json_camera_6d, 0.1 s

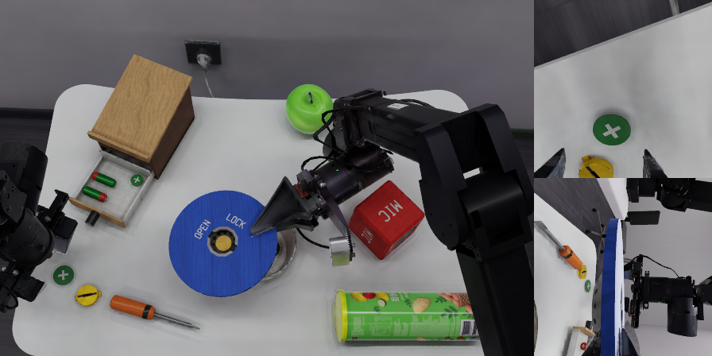R -9 67 787, -85 52 -11, -12 -39 -91, 8. L -309 128 841, -2 44 90, 34 -84 42, 45. Camera 865, 2 -43 -90
{"right": {"position": [-0.009, 0.067, 0.787], "rotation": [0.516, 0.760, -0.395, -0.124, -0.390, -0.912], "gripper": 0.008}, "left": {"position": [-0.309, 0.128, 0.841], "rotation": [-0.938, -0.320, 0.132, 0.345, -0.837, 0.424], "gripper": 0.045}}

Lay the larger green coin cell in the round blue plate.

{"right": {"position": [-0.009, 0.067, 0.787], "rotation": [0.516, 0.760, -0.395, -0.124, -0.390, -0.912], "gripper": 0.000}, "left": {"position": [-0.305, 0.131, 0.851], "rotation": [-0.941, -0.312, 0.133, 0.339, -0.843, 0.417], "gripper": 0.046}}
